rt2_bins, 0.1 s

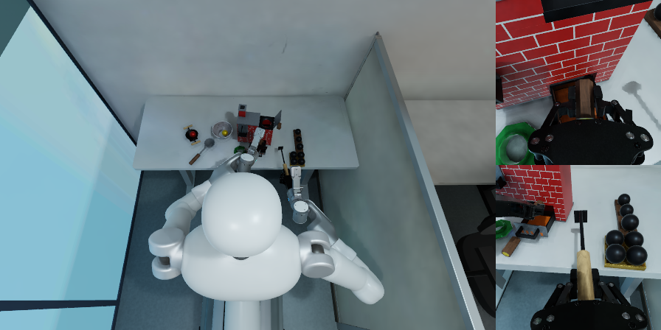R 421 -209 89, 92 11 -38, 12 -99 0, 18. L 595 -88 67, 78 -31 -55, -37 -93 0, 21. Camera -129 -11 1228, 46 -1 -89, 0 -100 1

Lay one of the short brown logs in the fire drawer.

0 128 128 128 128 128 128 255 129 127 125 128 128 127 230
